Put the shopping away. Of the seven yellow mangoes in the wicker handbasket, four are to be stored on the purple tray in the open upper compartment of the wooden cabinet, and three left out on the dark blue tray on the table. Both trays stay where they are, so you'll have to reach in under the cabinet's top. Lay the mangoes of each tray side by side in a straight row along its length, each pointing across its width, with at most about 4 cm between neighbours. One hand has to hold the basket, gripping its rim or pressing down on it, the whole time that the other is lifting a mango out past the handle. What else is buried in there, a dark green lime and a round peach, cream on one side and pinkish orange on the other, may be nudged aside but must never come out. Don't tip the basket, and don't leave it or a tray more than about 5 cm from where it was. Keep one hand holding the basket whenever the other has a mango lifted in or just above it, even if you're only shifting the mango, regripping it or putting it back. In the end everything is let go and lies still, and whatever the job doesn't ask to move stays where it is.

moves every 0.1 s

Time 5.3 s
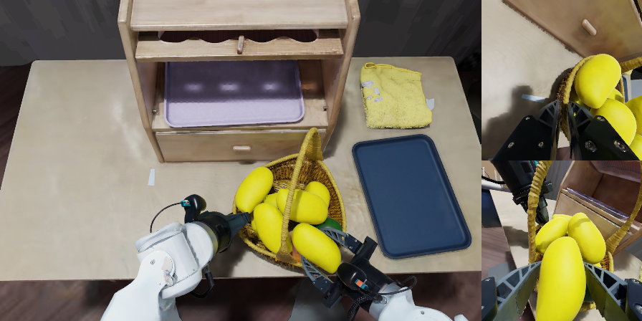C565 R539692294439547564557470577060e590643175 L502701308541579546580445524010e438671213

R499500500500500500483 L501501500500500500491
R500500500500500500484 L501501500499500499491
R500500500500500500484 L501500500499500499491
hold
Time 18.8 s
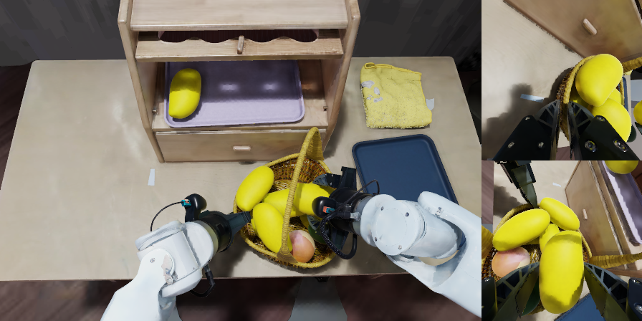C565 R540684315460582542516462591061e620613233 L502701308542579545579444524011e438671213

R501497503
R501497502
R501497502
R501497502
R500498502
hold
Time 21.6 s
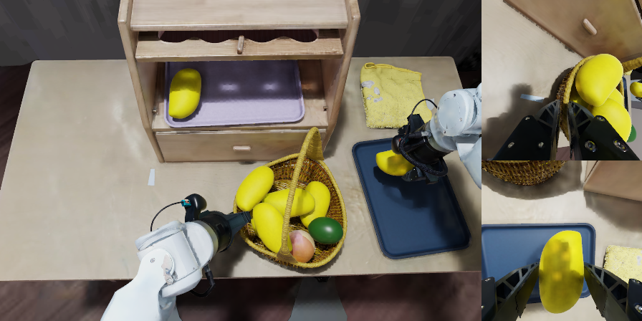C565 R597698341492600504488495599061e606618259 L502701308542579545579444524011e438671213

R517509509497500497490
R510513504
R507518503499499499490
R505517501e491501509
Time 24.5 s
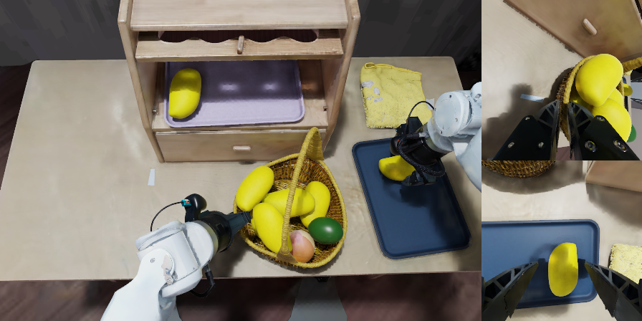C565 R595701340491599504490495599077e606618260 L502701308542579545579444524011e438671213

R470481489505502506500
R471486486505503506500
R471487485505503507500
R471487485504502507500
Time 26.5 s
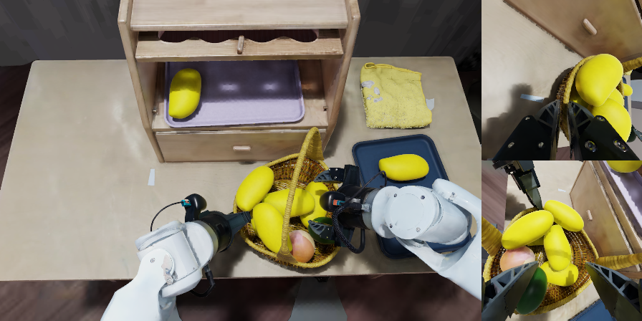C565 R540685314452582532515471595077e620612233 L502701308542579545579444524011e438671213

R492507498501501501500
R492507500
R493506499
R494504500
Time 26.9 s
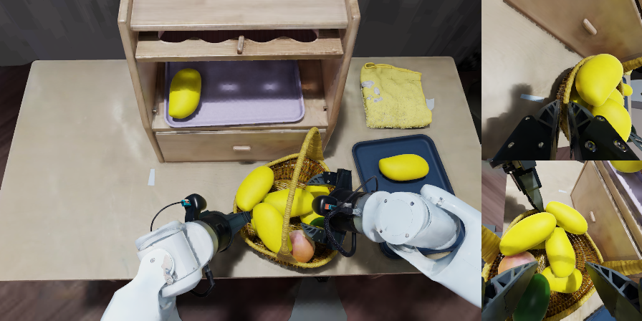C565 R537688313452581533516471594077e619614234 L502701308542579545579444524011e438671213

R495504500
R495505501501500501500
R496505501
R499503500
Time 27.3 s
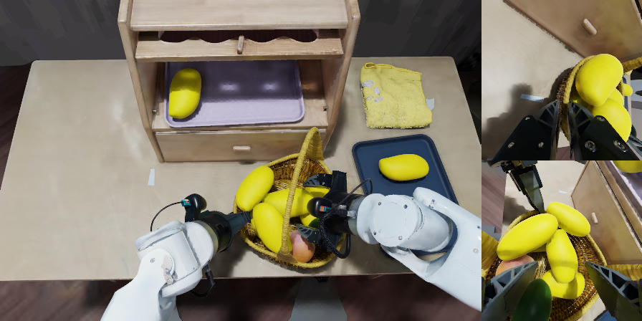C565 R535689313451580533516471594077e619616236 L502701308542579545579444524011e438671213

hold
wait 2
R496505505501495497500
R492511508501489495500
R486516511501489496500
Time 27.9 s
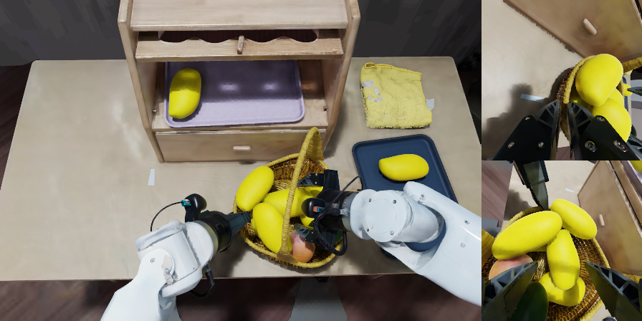C565 R533693315452582529505469595077e617618239 L502701308542579545579444524011e438671213

R486521513501491497500
R487520509500494498500
R491516507
R493509505501499500466
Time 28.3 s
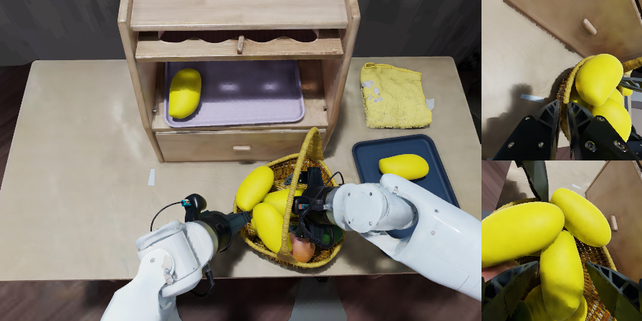C565 R529700318452583526498469595071e613623245 L502701308542579545579444524011e438671213

R495506503501499500466
R498504501500500500478
R500503500499500500483
R501503499499500500484
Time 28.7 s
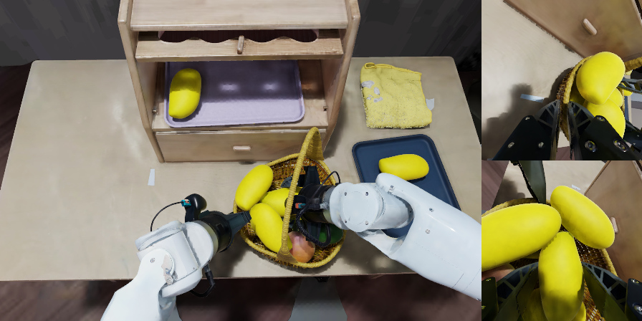C565 R528701319451583527497468595059e612624246 L502701308542579545579444524011e438671213

R501503499499500500484
R504497499
R508491499499501499490
R517483502497501497490
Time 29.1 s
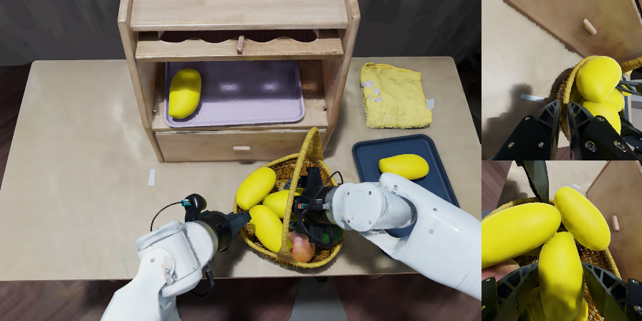C565 R530700317452584524497471596059e613623246 L502701308542579545579444524011e438671213

R523476507496501496490
R515481510
R506491508
R501497503
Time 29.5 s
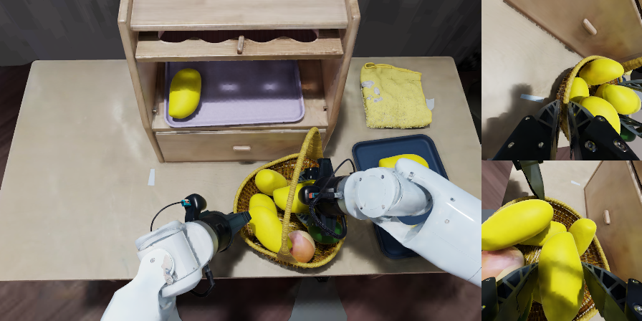C565 R534695319455586522497473596059e614620246 L502701308542579545579444524011e438671213

R500497502
R500497502
R500497502
R500497502
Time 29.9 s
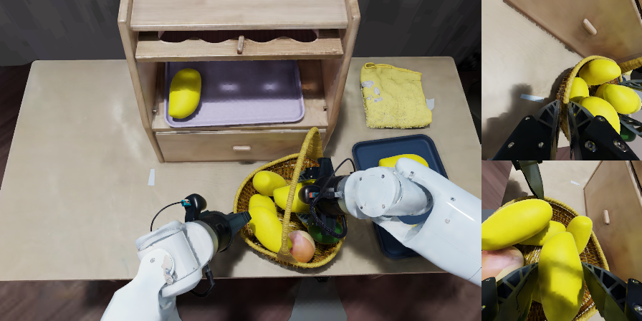C565 R535695319455586523497473596059e614620246 L502701308542579545579444524011e438671213

R500498501
hold
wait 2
R507496502
R514492504499501499490
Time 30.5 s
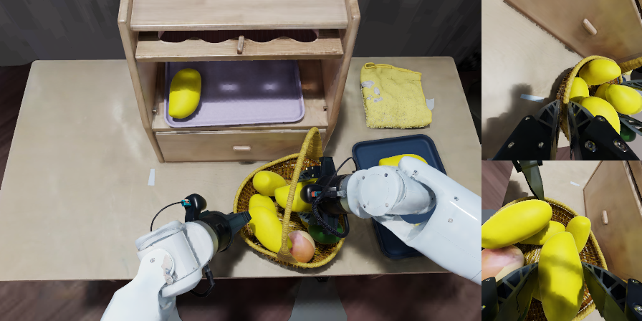C565 R536694320455586522497474596059e614619245 L502701308542579545579444524011e438671213

R525489507498503499490
R531487508498504499490
R536489507499504498490
R536491505499503499490
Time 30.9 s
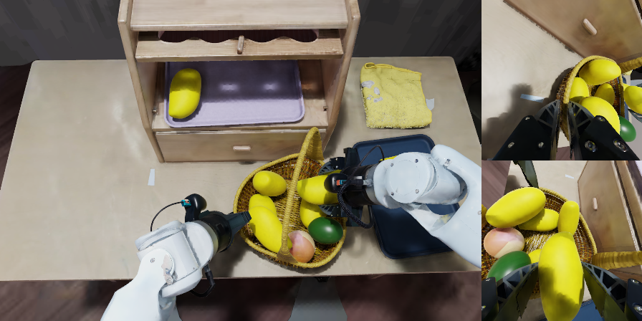C565 R548689322457588522501476597059e617615241 L502701308542579545579444524011e438671213

R537496504
R538498505500503499490
R538502503499503499490
R537504503
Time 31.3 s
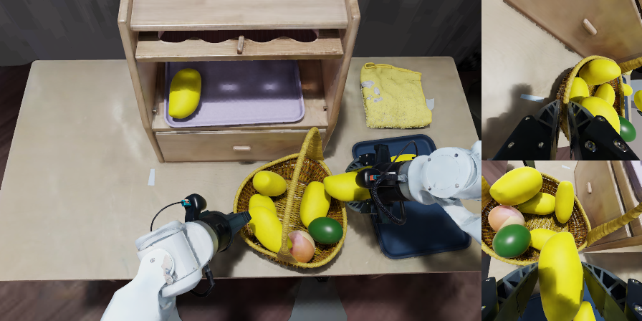C565 R562689323458588522503477597059e619612237 L502701308542579545579444524011e438671213

R538507503500502500490
R538509502
R538512500499502499490
R537513500498502499490
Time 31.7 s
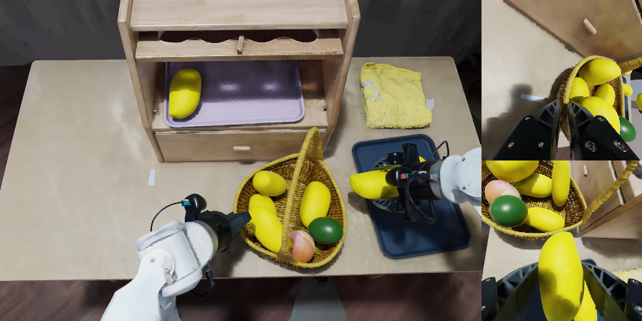C565 R577691325458588523505476597059e620611234 L502701308542579545579444524011e438671213

R536514500
R537515500499502500490
R537515500
R537515500
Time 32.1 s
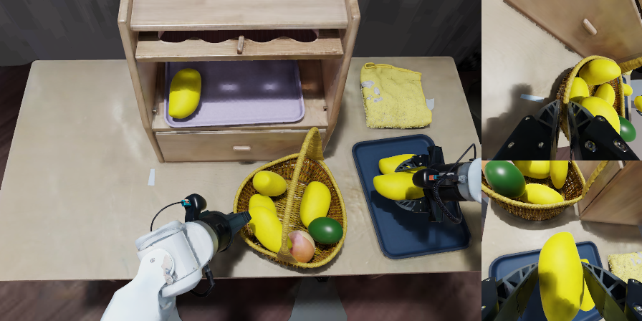C565 R591695325458588524506477597059e620611234 L502701308542579545579444524011e438671213

R535516501e497511503
R532517500e496513505
R520511500
R512515500
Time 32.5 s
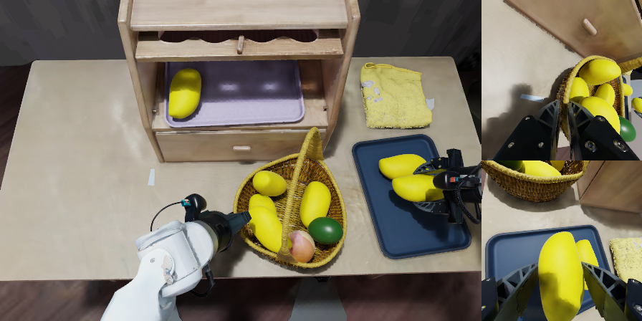C565 R602700326458588524507477597059e619615236 L502701308542579545579444524011e438671213

R508519500
R507519499
R504517498
R500516498
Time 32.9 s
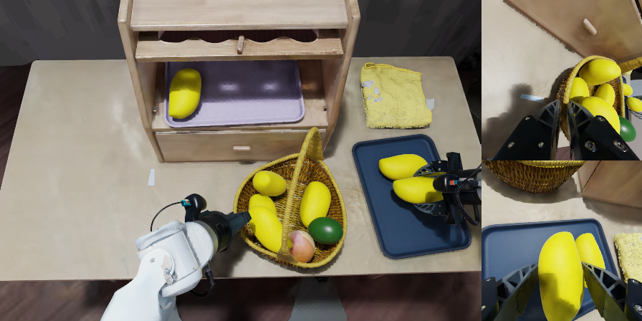C565 R604706326458588524507477597059e618617238 L502701308542579545579444524011e438671213

R499515497
R499513498
R500512498
R499511498
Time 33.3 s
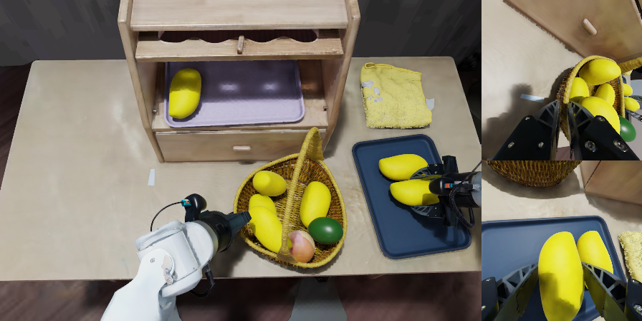C565 R604709326458588524507477597059e617619239 L502701308542579545579444524011e438671213

R499511497
R499510498
R500508498499500499514
R500505498499500499512
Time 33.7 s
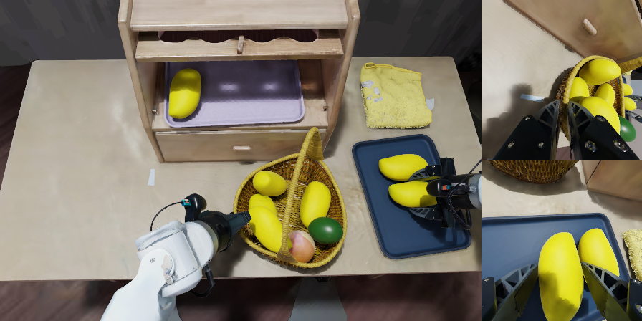C565 R604712326459588524507477597066e616620239 L502701308542579545579444524011e438671213

R499504498499500500509
R498504498
R499503498
R499503498
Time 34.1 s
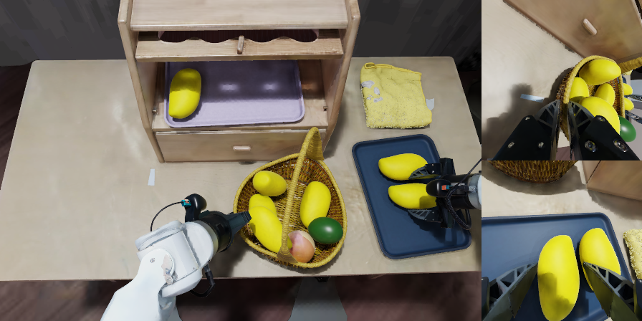C565 R604712326459588523507477597070e616620239 L502701308542579545579444524011e438671213

R499502498
R499502498
hold
hold
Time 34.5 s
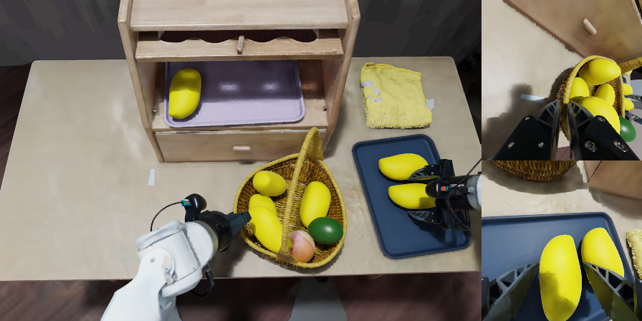C565 R604713326459588523507478597070e617620239 L502701308542579545579444524011e438671213

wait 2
R502488497499501500500
R505475494
R497469491496504501500
R485469488492507503500
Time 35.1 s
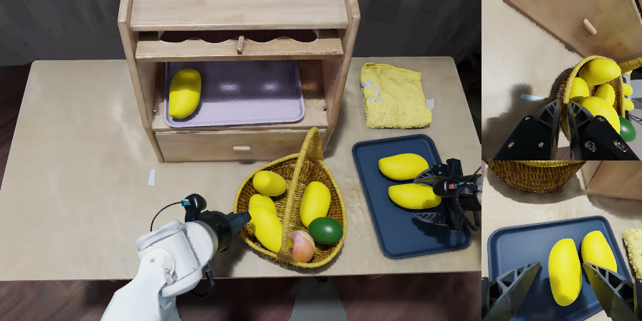C565 R603705321458589519512485598070e619616236 L502701308542579545579444524011e438671213

R473476488491507504506
R472482491491507504506
R469485492490507504500
R470484494490507504500
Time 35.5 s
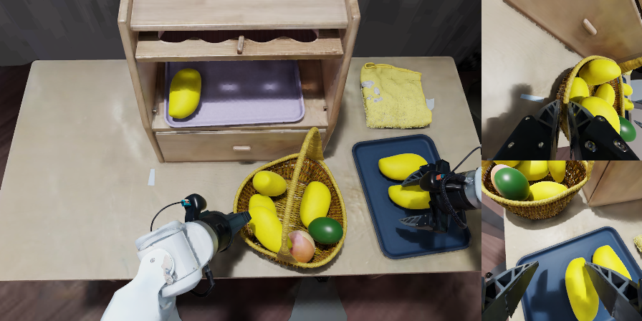C565 R591698316455589510523501597076e619613235 L502701308542579545579444524011e438671213

R468484495490507504500
R467485496490508504500
R466485496491507504500
R467486495491507504500
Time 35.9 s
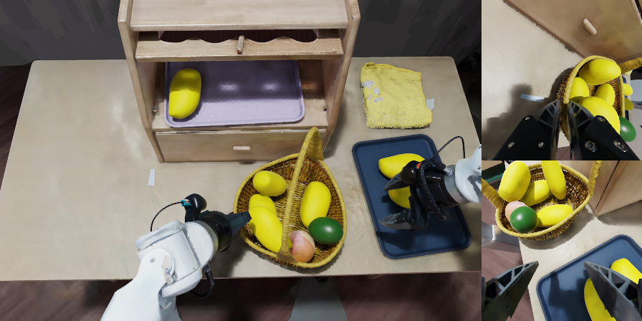C565 R578693313451587502534518592076e619614236 L502701308542579545579444524011e438671213

R467487495490508504500
R467488495490508504500
R466488495490507505500
R466489495490507505500
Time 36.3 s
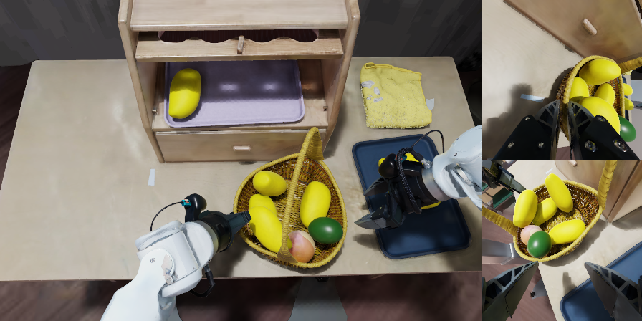C565 R565689310445583494543535583076e618616239 L502701308542579545579444524011e438671213

R467489496490507504500
R467490496491507504500
R466490496491507504500
R466492493490507504500
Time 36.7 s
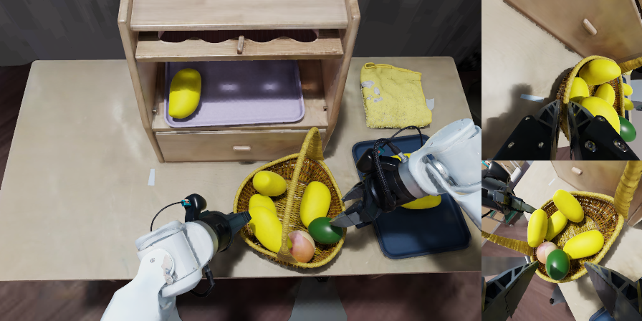C565 R551686308439578488549549572076e616618243 L502701308542579545579444524011e438671213

R466492493490507504500
R468493494490507504500
R481496497494504502500
R487499497495503500500
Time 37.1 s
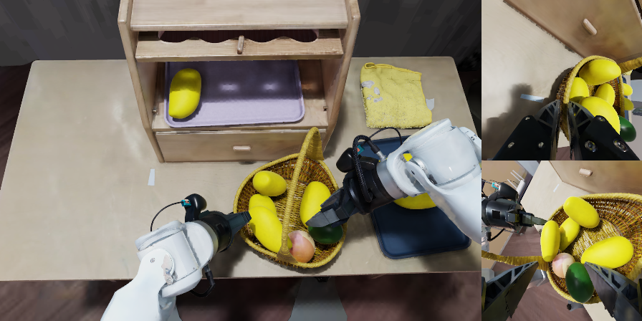C565 R540683305433573484552560561076e614617246 L502701308542579545579444524011e438671213

R482498497495504501500
R484499496496503501500
R488501497497502500500
R490504498
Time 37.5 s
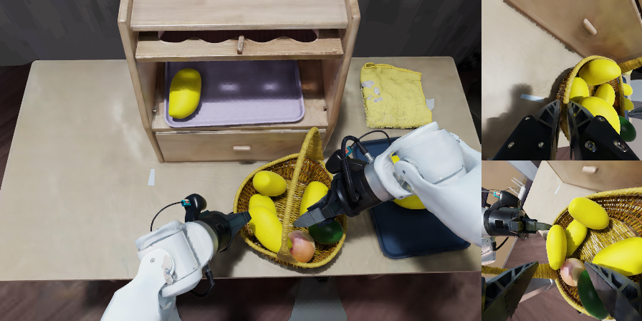C565 R534684304432571483554564555076e614615249 L502701308542579545579444524011e438671213

R491504498499500500500
R492503498e498494506
R493504499499501500500e498492507
R495503500
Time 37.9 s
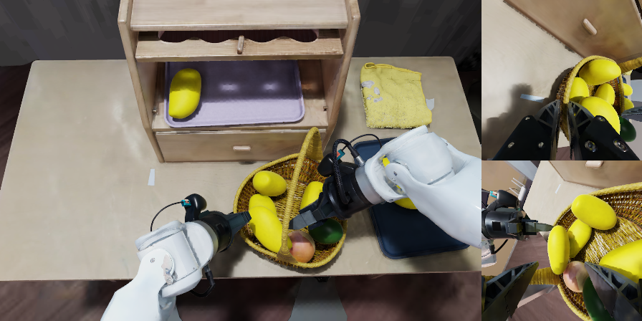C565 R530685303431570483554566553076e613613251 L502701308542579545579444524011e438671213

R494502499499500500500
R494502499
R497502500
Re500494503
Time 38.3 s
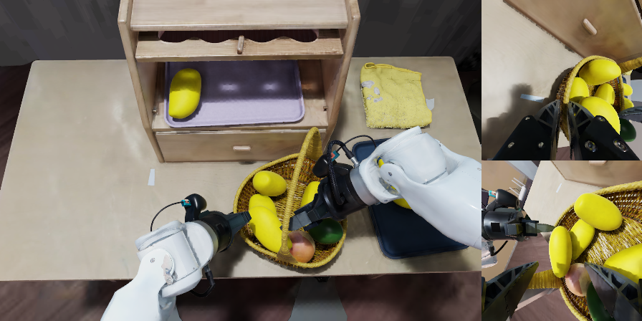C565 R528686302431570482553567552076e612614252 L502701308542579545579444524011e438671213

Re500493502
R502500502
R501499502
R500499502
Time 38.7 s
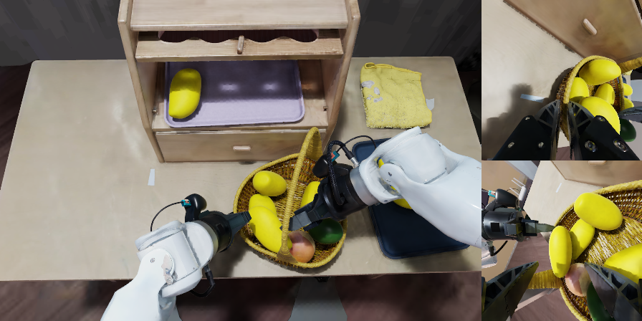C565 R529686302431570482554566552076e612612253 L502701308542579545579444524011e438671213

hold
hold
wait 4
R493507497
R487515494499498500500
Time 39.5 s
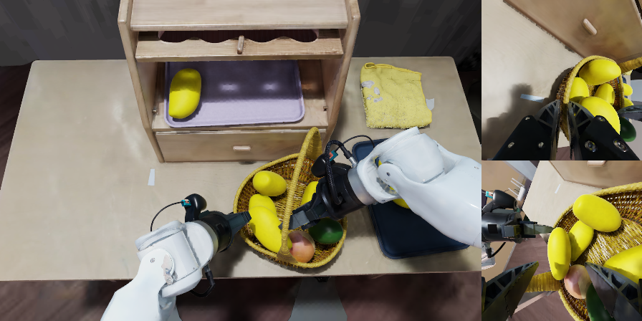C565 R527687303431570482554566553076e612613254 L502701308542579545579444524011e438671213

R482520490498497500500
R481521491
R484517492e492500511
R486515493e493497511
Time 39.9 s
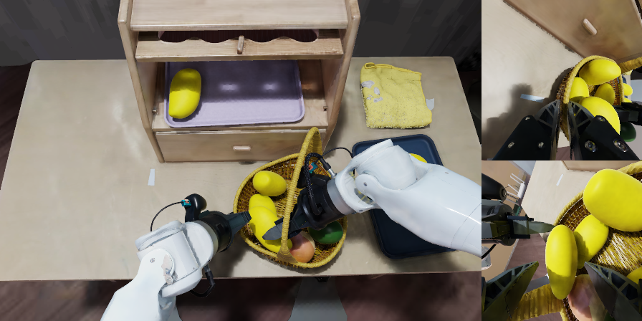C565 R520695300431570480553567552076e608615257 L502701308542579545579444524011e438671213

R493510497500499500461
R495506498500499500461
R498503500500500500474
R499502499500500500485
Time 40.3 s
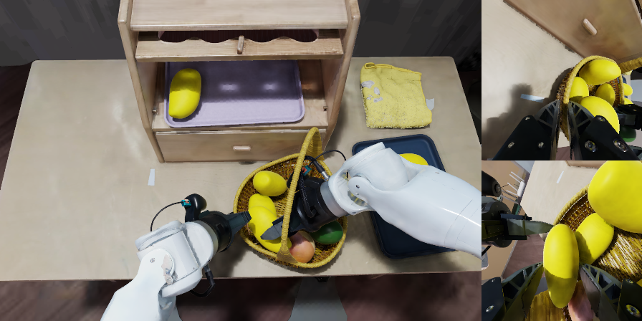C565 R518696299431570480552567553051e607615259 L502701308542579545579444524011e438671213

R500502499500500500486
R501502499500500500486
R502496499
R502490500
R511481504503498499490e506482498
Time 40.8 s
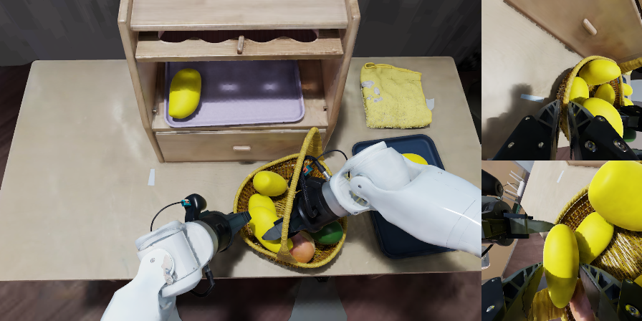C565 R519694299432570479552567553051e608614259 L502701308542579545579444524011e438671213

R518474509507496498490e508476495
R515483508505497498490
R504493502
hold
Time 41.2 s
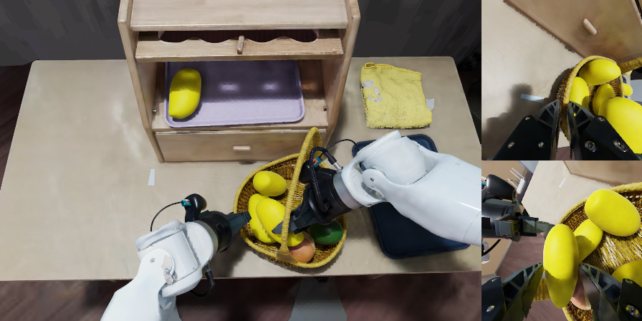C565 R523689301434572481552563558051e610608257 L502701308542579545579444524011e438671213

hold
hold
R508496501504499498490
R515493502508497495490
R524488503512495493490
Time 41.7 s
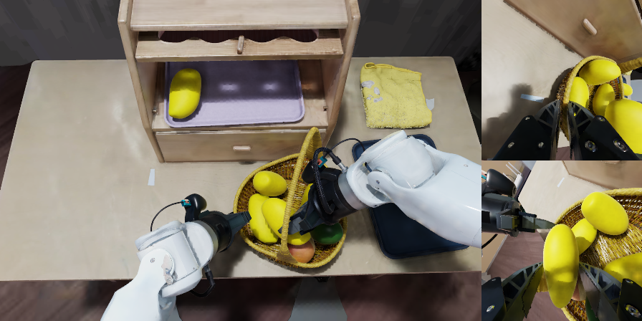C565 R528688302438577484553555565051e612606255 L502701308542579545579444524011e438671213

R528485503514493492490
R530482503515493491490
R529482503515493491490
R529483502515493491490e512485475
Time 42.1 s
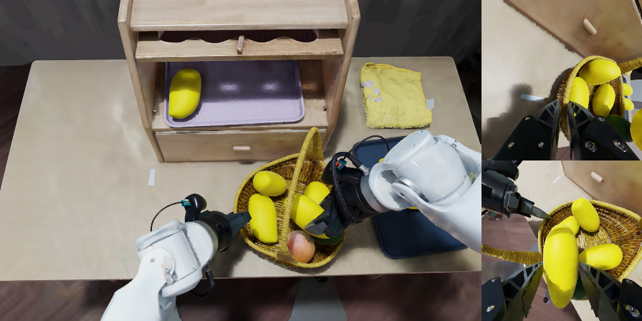C565 R540682303451587496551532580051e617602246 L502701308542579545579444524011e438671213

R530485502515493491490e511488473
R531486502516492491490
R531488501516492491490
R531491500515493491490
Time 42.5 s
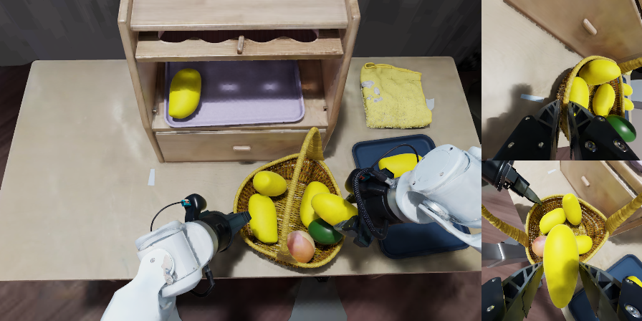C565 R554677304464592512544505590051e621599233 L502701308542579545579444524011e438671213

R530492500515493491490
R530495499515493491490
R530497498515493492490
R530501498515493492490
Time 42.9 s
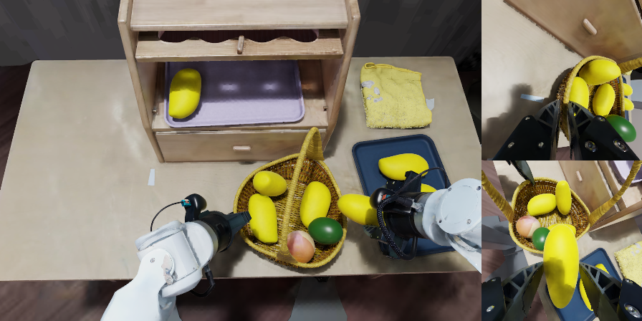C565 R567676305475592530533479592051e623602218 L502701308542579545579444524011e438671213

R531503498516493492490
R529507497515494492490
R529510498515495492490
R528513499515495492490
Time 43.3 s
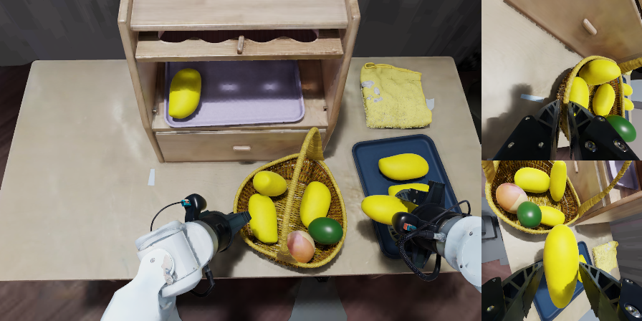C565 R580677306482585550519453586051e622604203 L502701308542579545579444524011e438671213

R528516499515495492490
R526520501514496491490e497491485
R526523502514497491490e499489495
R525525502514496490490
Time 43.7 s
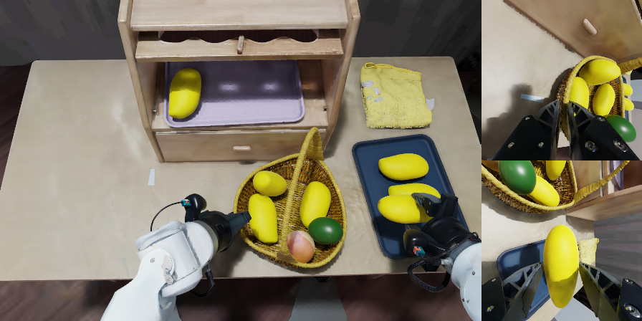C565 R590683310489571569506431572051e620602198 L502701308542579545579444524011e438671213

R525527501513496489490
R526526499513495489490
R526524498513494489490
R529524495512494489490
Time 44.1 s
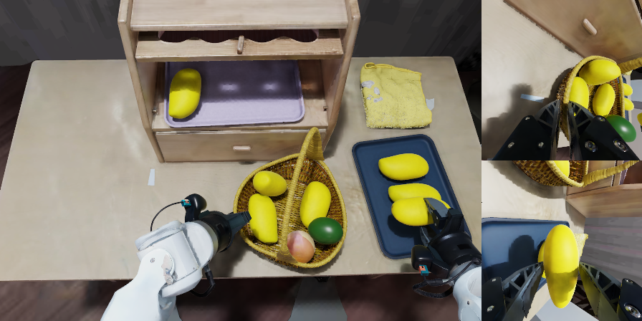C565 R601691311494555583489417555051e621602201 L502701308542579545579444524011e438671213

R528523493511494489490
R519517493505496493490
R512519494502497496490
R508518498504498497490
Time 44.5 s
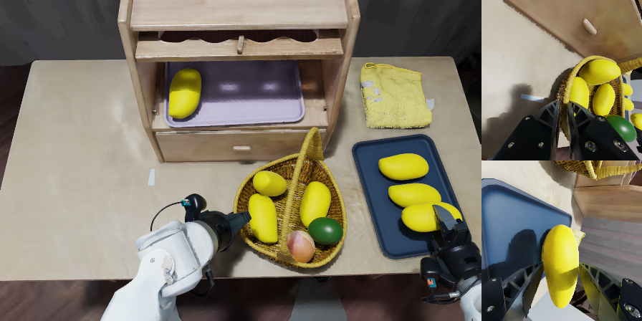C565 R608697310494547588478413545051e622603209 L502701308542579545579444524011e438671213

R508520495502499497490
R503518496
R502515498
R500513498
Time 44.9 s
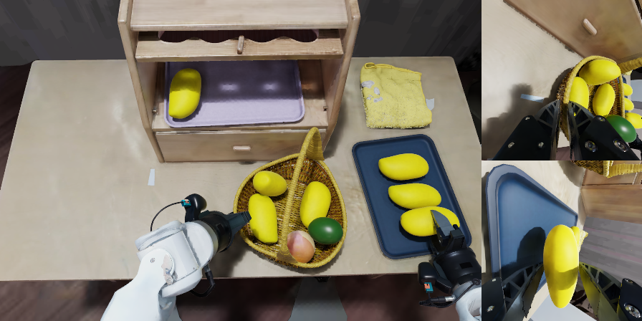C565 R609703309494546589477413543051e623604218 L502701308542579545579444524011e438671213

R500511498
R500510498
R500509498
R500509498
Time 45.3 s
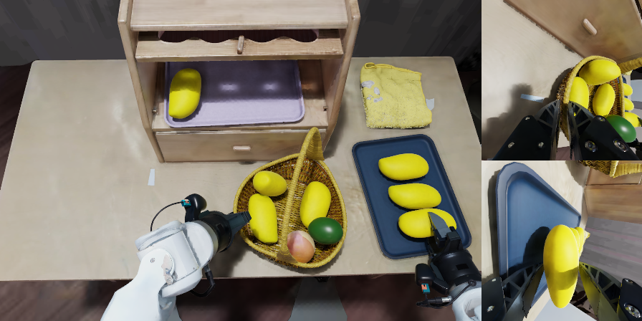C565 R609706309494546589477413543051e623605222 L502701308542579545579444524011e438671213

R500508498
R500506499499499499514
R500504499499499499513
R500502499499500500509
